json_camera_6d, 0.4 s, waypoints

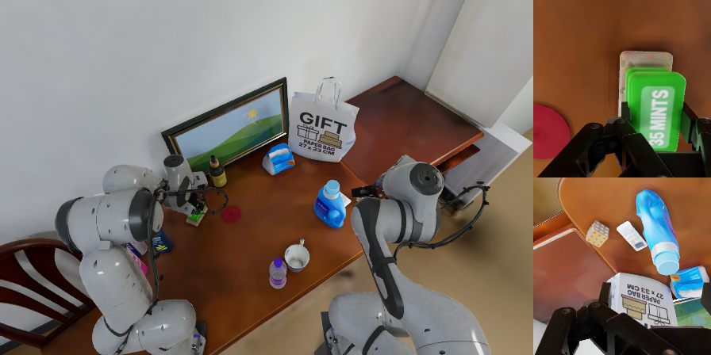R 330 49 963, 1 13 99, -100 8 0, 89. L -316 135 1330, 1 57 82, -93 -30 22, 49. Camera 1222, -3 -57 -82
{"right": {"position": [0.330, 0.049, 0.963], "rotation": [0.077, 0.988, -0.134, -0.997, 0.077, -0.003], "gripper": 0.089}, "left": {"position": [-0.316, 0.135, 1.330], "rotation": [-0.369, 0.768, -0.523, -0.929, -0.299, 0.216], "gripper": 0.049}}

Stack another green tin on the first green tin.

{"right": {"position": [0.330, 0.049, 0.963], "rotation": [0.077, 0.988, -0.134, -0.997, 0.077, -0.003], "gripper": 0.089}, "left": {"position": [-0.314, 0.137, 1.335], "rotation": [-0.379, 0.766, -0.519, -0.925, -0.300, 0.234], "gripper": 0.009}}
